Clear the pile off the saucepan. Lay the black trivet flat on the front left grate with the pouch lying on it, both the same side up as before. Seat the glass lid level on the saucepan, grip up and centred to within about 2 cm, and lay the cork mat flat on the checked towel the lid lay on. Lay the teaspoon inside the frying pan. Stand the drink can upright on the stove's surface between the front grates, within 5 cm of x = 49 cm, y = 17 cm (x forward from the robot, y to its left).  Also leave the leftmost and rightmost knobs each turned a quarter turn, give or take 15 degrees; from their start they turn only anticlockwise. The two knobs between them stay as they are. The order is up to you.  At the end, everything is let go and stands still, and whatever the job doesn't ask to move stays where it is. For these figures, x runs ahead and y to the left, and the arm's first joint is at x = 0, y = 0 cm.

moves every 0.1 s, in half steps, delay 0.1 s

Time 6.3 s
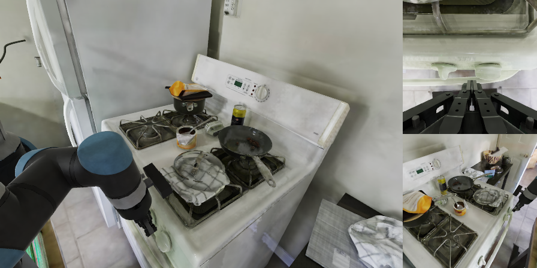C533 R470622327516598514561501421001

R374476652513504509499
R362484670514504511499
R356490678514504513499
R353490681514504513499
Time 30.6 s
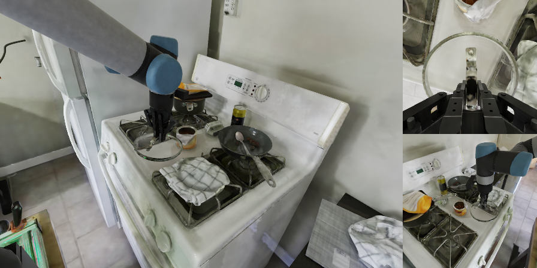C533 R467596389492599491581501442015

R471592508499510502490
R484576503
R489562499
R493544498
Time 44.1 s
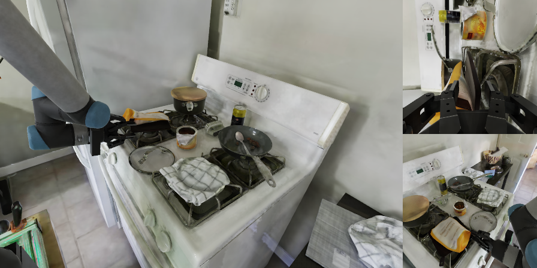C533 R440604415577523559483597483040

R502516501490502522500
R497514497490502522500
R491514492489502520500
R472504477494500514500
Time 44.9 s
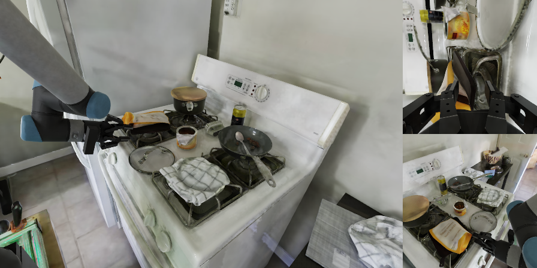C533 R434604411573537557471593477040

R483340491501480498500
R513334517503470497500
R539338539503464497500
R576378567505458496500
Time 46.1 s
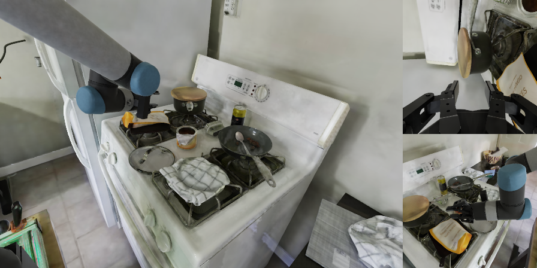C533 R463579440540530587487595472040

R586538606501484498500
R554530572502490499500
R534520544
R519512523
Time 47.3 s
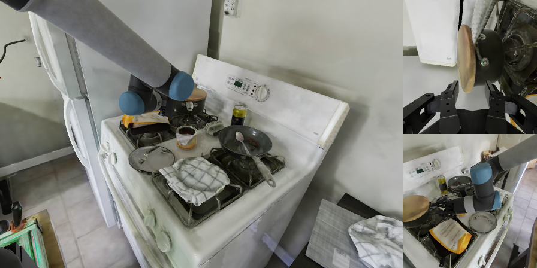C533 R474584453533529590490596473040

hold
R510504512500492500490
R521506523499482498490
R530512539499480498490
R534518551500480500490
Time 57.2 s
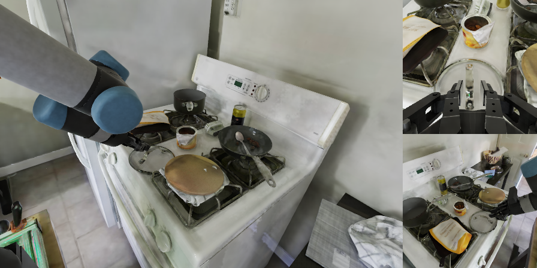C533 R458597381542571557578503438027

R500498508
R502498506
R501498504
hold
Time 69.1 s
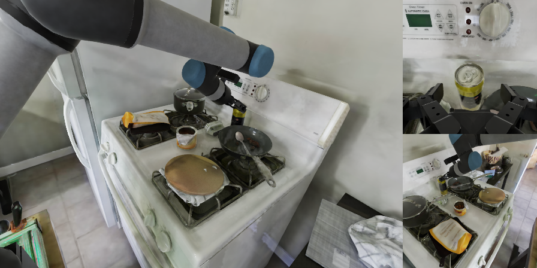C533 R544583436562559552564500423085

R544548543
R527534529
R513520517
R505512509
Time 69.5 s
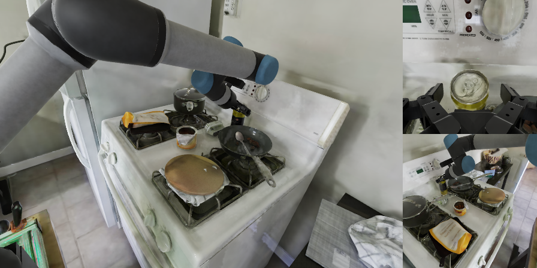C533 R549588441562559552564500423085

R499506504
hold
R496498499
R496496499
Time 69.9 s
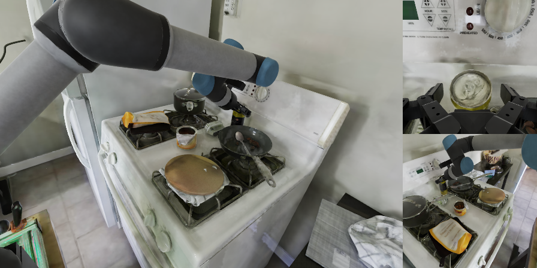C533 R550590442562559552564500423085

R498496499
R497496497
R497496497
R499496498
R499496498
hold
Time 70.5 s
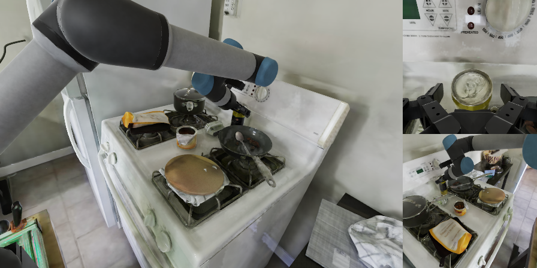C533 R549589441562559552564500423085

hold
hold
hold
hold
R502500499499500498460
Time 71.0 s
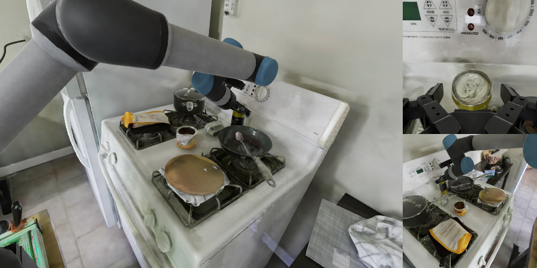C533 R549589441562559552564500423085

R502500499499500498460
R502500499499500498460
hold
R500500500500500500460
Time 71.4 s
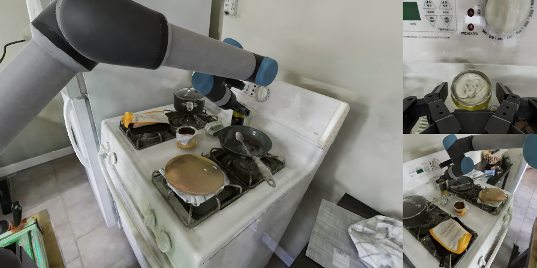C533 R549589441563558552564500423057

R500500500500500500460
R500500500500500500460
R500500500500500500460
R500500500500500500460
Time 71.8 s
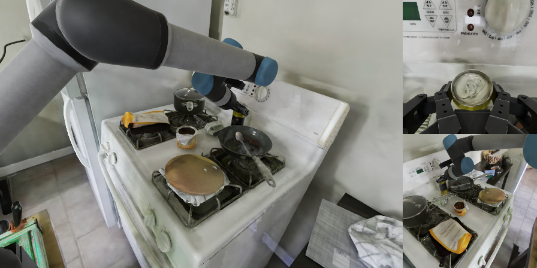C533 R549589441563558552564500423053

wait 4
R498478499
R495456497
R490418495
R486386494
R467352489
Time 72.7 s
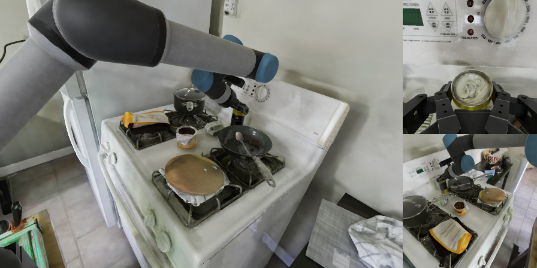C533 R548584440562559551564500423053

R452330485
R429314479
R413306474
R383326457
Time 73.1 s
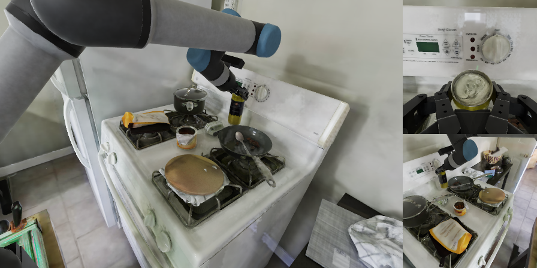C533 R542564438563559551564500423053

R360350443
R336390425
R321424411
R312454399
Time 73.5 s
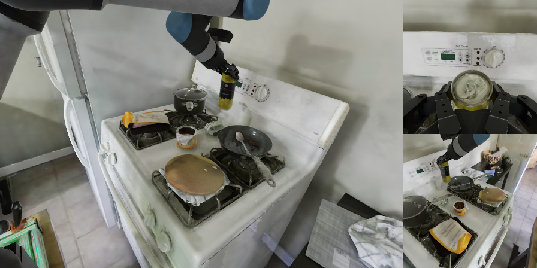C533 R526547431563559551564500423053

R309474390
R311494383
R313508376
R316518373
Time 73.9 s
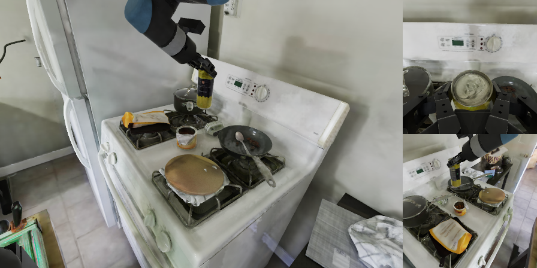C533 R503544418563559551564499423053

R318526370
R334552382
R352576394
R385610421
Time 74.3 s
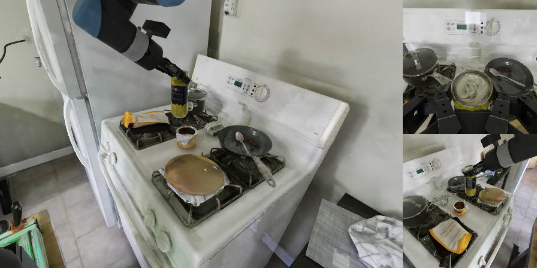C533 R482548402563559551564499423053

R415634444
R444652466
R463664482
R476660490
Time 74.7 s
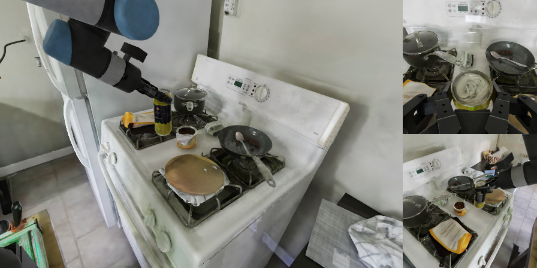C533 R473565396563558551564499423053

R484654496
R489628499
R494602500
R496578501
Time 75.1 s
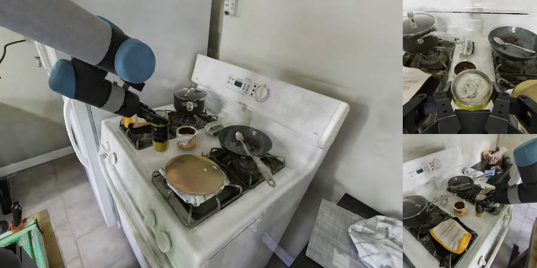C533 R471582395563558552564500423053

R496560501
R496540501
R499526502
R499516502
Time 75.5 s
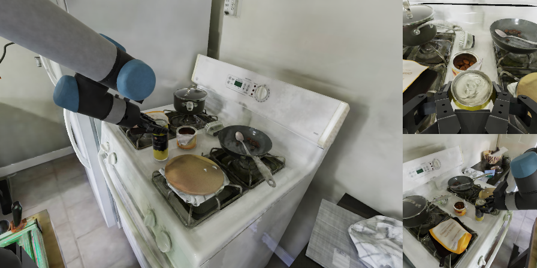C533 R471588395563558552564500423053

R499510502
R499506502
R499506502
R498504501
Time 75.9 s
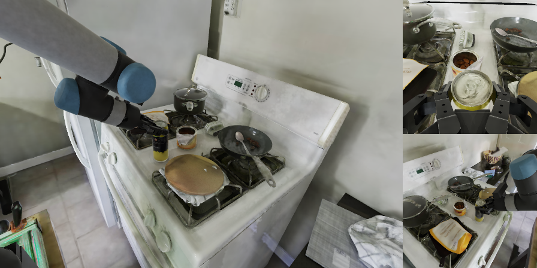C533 R471589395563558552564500423053

hold
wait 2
R498502499501498502532
R498502499501500502532
R484488488501500502532
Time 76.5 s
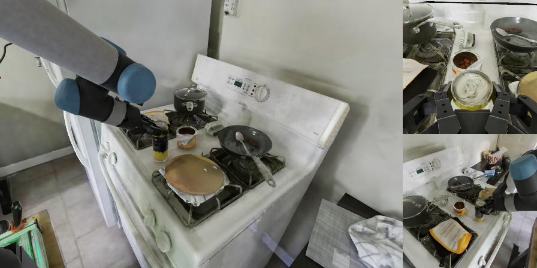C533 R471589396563558552564500423053

R470474476499500502532
R453452460498500501528
R442432451500500500512
R439402447
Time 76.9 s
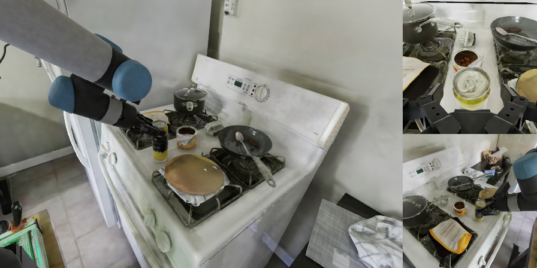C533 R467586393562559552564500423085

R439378449
R450376458
R461384468
R477412480
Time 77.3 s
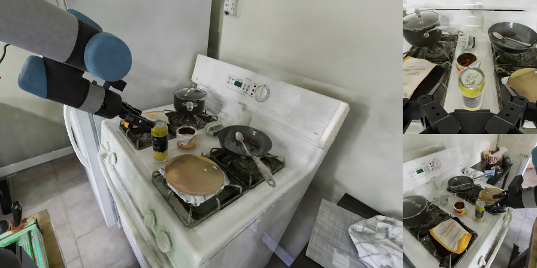C533 R460573387562559552564500423085

R488440487
R494462493
R499476498
R500484500
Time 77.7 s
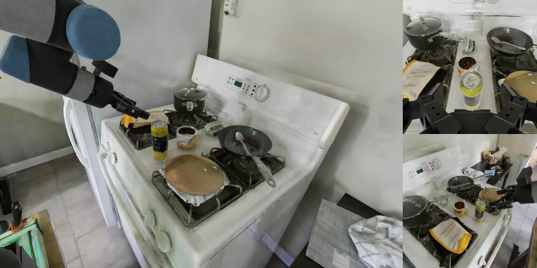C533 R458567385562559552564500423085

R502488501
R502490501
R502494501
hold
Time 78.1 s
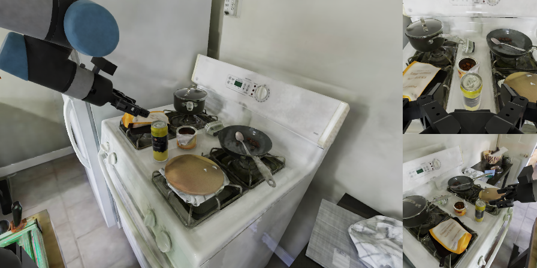C533 R459565385562559552564500423085

hold
hold
hold
hold
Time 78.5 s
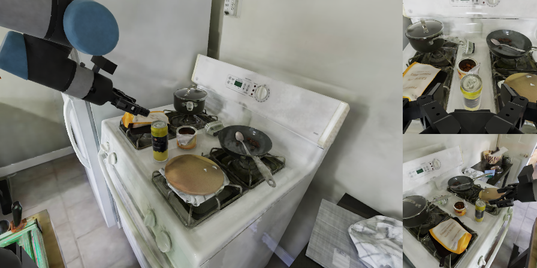C533 R459565386563558552564500423085

hold
hold
hold
hold
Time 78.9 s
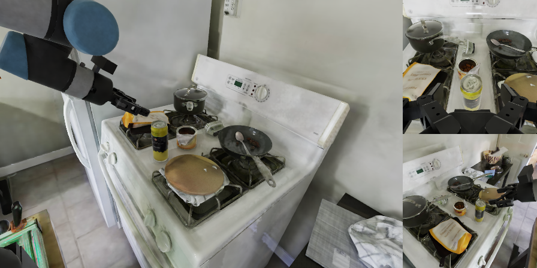C533 R459565386563558552564500423085

hold
hold
hold
hold
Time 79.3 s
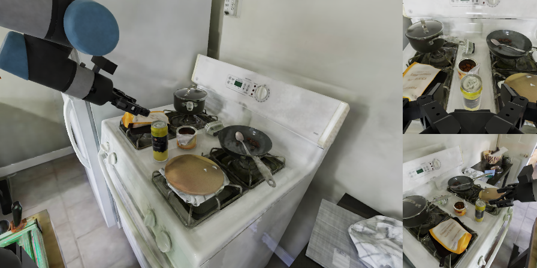C533 R459565386563558552564500423085

hold
hold
hold
hold
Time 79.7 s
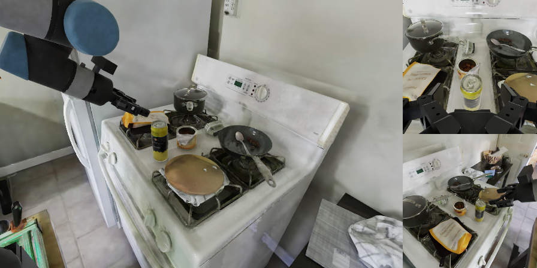C533 R459565386563558552564500423085

done
